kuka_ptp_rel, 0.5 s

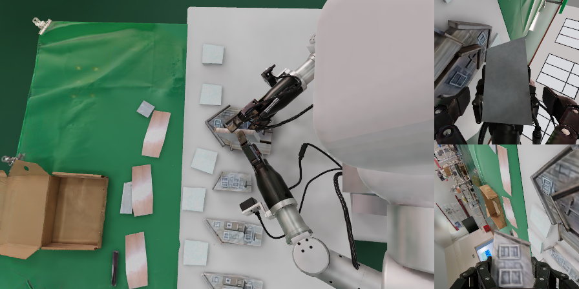R joints -7 29 -101 75 155 -54 54, 235 -89 143, 69 69 -23, -48 18 -86, 63. L joints 5 -20 104 -106 -89 38 -99, 208 -74 162, 42 -81 -40, 48 -17 86, 97. Camera 279 105 990, 2 -18 -98, -100 -9 0

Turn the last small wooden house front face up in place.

R: PTP_REL {A1 -3.32, A2 2.22, A3 2.68, A4 0.94, A5 0.51, A6 -1.21, A7 -2.46}
R: GRIP(47.3)
L: PTP_REL {A1 4.80, A2 -3.43, A3 -4.14, A4 -3.05, A5 -5.25, A6 1.41, A7 3.11}
L: GRIP(96.9)
